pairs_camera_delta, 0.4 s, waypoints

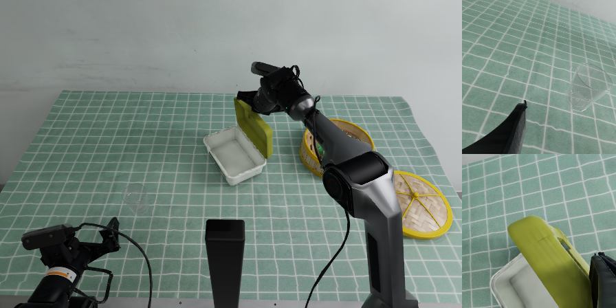R 80 -130 850, -10 10 99, 97 24 7, 0. L -310 166 658, -2 -44 90, 97 -22 -9, 100. Camera 739, 1 -65 -76

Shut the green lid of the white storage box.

R: position x=-70 y=+43 z=-11 rotation rx=-0.3 ry=+2.0 rz=+0.3 | L: position x=+0 y=+0 z=+0
